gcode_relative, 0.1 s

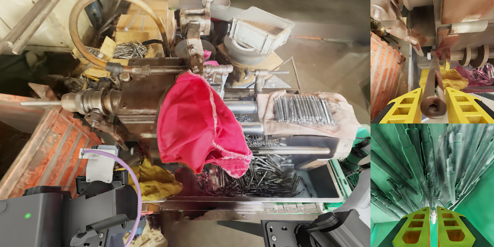R 238 -762 -311, -24 -30 -92, 33 -92 22, 5. L 149 191 82, 67 3 -74, -2 -100 -6, 26. Camera 48 1 539, 48 1 -88, 1 -100 -1

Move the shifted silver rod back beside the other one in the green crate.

T1 G91 G1 X-0.2 Y-0.7 Z0.7 A-0.1 B-0.2 C0.0 S0.0
T2 G91 G1 X0.0 Y0.0 Z0.0 A0.0 B0.0 C0.0 S0.0
